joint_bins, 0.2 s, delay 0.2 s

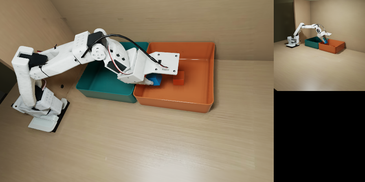R joints -21 35 -37 65 68, 303 120 86, 45 14 -88, -3 -99 -17, 32. Camera 403 -98 396, -33 46 -82, 94 25 -24

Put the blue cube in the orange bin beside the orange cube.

128 142 126 118 128 0
